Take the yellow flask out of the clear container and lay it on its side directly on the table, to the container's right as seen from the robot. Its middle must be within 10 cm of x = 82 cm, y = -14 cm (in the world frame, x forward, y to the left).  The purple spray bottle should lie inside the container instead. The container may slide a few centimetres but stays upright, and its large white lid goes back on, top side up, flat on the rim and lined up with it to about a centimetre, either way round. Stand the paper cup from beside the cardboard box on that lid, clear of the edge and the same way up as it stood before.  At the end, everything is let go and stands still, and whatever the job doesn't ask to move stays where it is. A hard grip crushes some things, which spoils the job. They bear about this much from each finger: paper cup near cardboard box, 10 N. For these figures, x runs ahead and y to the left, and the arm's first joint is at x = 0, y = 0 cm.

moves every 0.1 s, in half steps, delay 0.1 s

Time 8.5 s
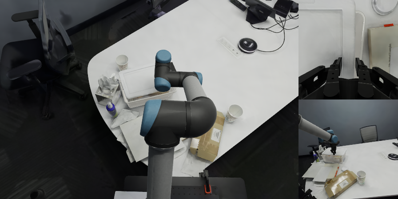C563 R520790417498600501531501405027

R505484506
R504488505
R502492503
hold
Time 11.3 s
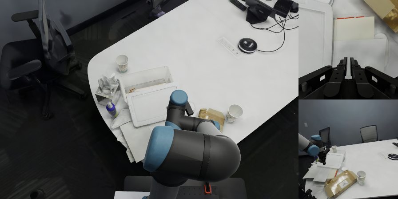C563 R535788355498600502537503407002

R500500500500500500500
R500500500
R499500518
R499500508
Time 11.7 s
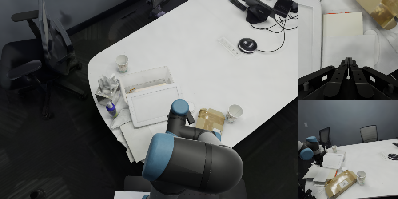C563 R536788351498600502537503407001

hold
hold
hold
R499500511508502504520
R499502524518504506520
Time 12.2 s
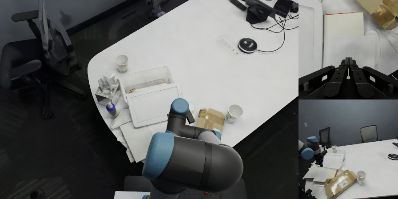C563 R536788351498600503537503407001

R498502532522506508520
R499504537526506510540
R500504538526506510535
R500504536526506510522
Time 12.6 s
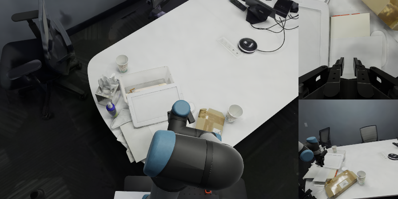C563 R535789355495599511535512407021

R500504533525506509522
R501502530522506508536
R501502527521506507523
R501502524518506506521
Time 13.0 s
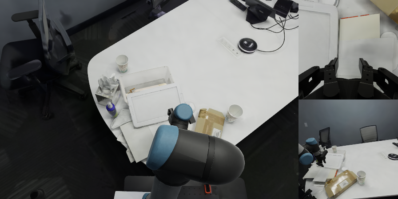C563 R535789359492597521532523408042

R502502522518506506521
R501502520515506506514
R501502517514504504500
R501502514511504504500
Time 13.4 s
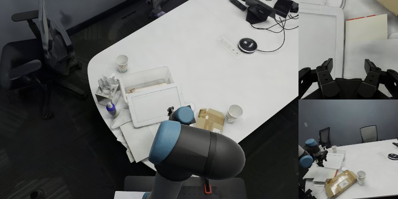C563 R535789363490595529529531410064

R503504513511504504522
R502504512508504504522
R503504510508502504522
R502502509508502504522
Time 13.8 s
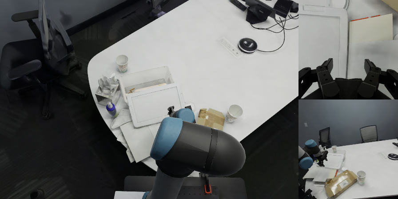C563 R535789365489593534528536411070

R502502509508502504515
R502502509507502502500
R501502507507502502500
R502502506505502503500
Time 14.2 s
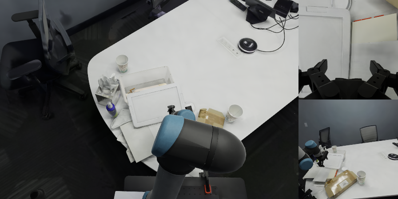C563 R535789366488592536527538412085

R502502506505502503500
R502502506505502503500
R502502506505502503500
R502502506507502502500
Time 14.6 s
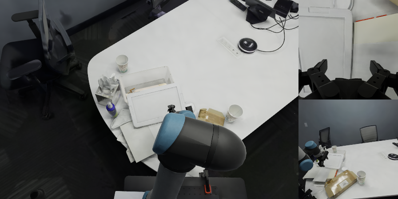C563 R535789367487591539526541413085

R502502506507502502500
R502502506506504501500
R502502506
R502502503
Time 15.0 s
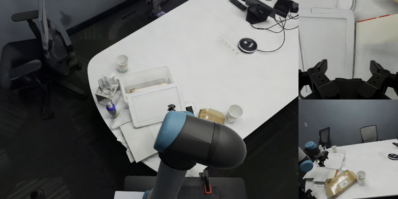C563 R535789368486590542525544414085

hold
hold
hold
hold
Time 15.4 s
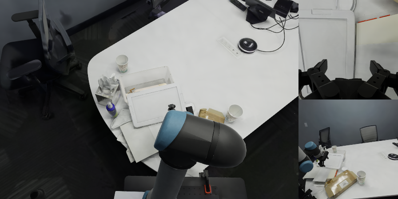C563 R535789368487590542524544414085

R500512503500500500477
R497522505500500500477
R495528509500500500477
R494532512
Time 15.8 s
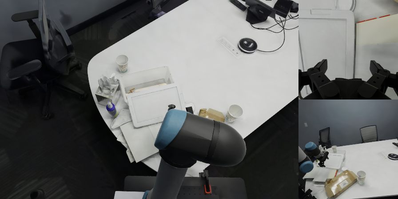C563 R535791368487590542524544413082

R493530513500500500484
R494530512
R494524512
R496522511500500500476
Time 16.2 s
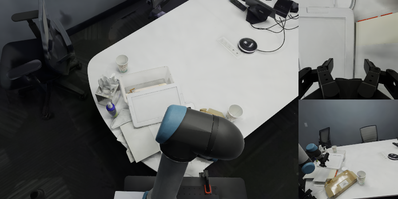C563 R534794369487590542524544413062

R496520511500500500476
R497518510500500500476
R497518510
R497516510500500500483
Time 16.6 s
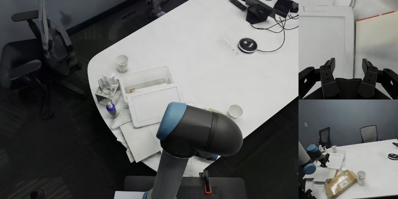C563 R534797370487590542523544413048

R496514508
R496512508
R498512507
R498510507
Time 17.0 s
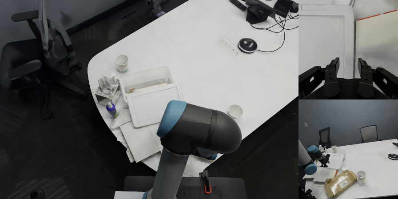C563 R533799371487590542523544413038

R498510507
R498508507
R499508506
R499508506
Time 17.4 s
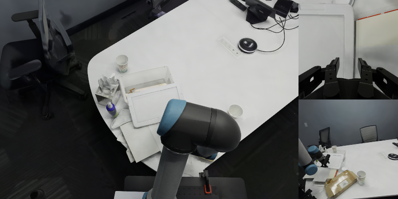C563 R533800372487590542523544413038

R499506506
R498506504
R498506504
R498506504
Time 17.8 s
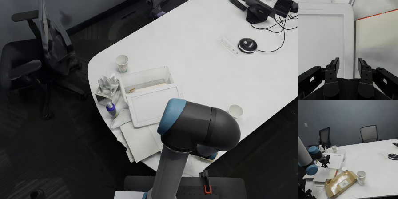C563 R533801372487590542523544413038

R499506506
R498506507
R498506507
R498506504
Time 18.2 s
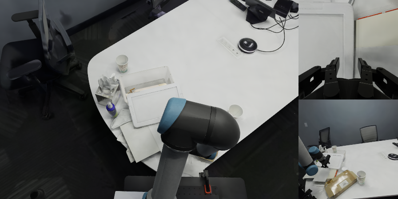C563 R533802372487590542523544413038

R498504504
hold
hold
hold
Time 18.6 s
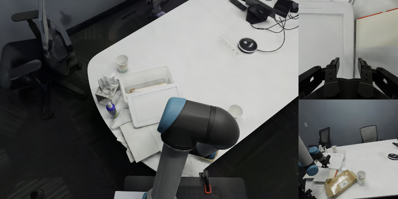C563 R533803373487590542523544413038

hold
R498510507
R496520511
R496528514
R496532514
R496532514
R496524511
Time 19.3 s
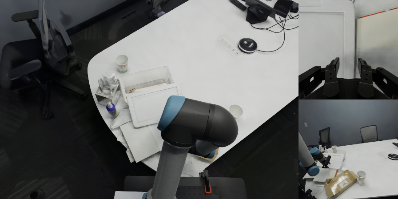C563 R532806374487590542523544413038

R497522510
R497520510
R497520510
R496520508
